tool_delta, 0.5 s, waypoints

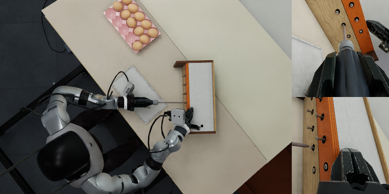R 183 1091 -11, 47 49 74, 81 -58 -13, 0. L 13 1148 22, 100 7 0, 7 -91 -42, 26. Camera 1221, 0 100 4, 100 0 0

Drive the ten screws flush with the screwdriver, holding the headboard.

R488487503504496502500 L500500504500500500474
